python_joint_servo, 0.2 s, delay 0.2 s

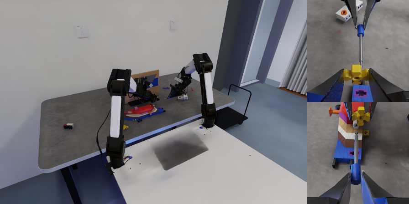R joints -12 112 74 -72 -58 -117, 318 -224 84, -3 86 -50, 100 3 -1, 10. L joints -41 114 75 -1 39 28, 321 -113 96, 2 -86 -51, -100 -5 5, 27. Camera -577 430 666, 75 -43 -49, -50 -87 0
right.servo_j([-0.207, 1.959, 1.296, -1.265, -1.017, -2.034])
right.gripper.move(0.010)
left.servo_j([-0.716, 1.994, 1.313, -0.014, 0.681, 0.486])
left.gripper.move(0.027)

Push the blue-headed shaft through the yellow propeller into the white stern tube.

right.servo_j([-0.207, 1.959, 1.297, -1.266, -1.017, -2.034])
right.gripper.move(0.000)
left.servo_j([-0.712, 2.016, 1.286, 0.036, 0.708, 0.539])
left.gripper.move(0.000)
